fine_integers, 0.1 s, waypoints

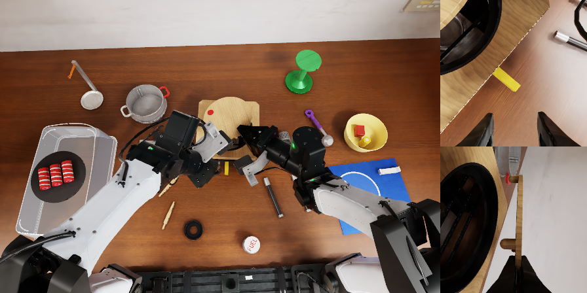R 363 -44 146, 65 71 -27, 12 25 96, 5. L 279 34 114, 16 -52 -84, -80 -57 21, 33. Camera 67 26 796, 36 -1 -93, -4 -100 0
36268,-4376,14649,7060,20600,15175,468,27933,3376,11449,24063,-11508,5292,3255

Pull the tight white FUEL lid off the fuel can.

37801,-4601,18176,8037,20889,15946,0,25149,2681,13087,21210,-13206,6638,3814
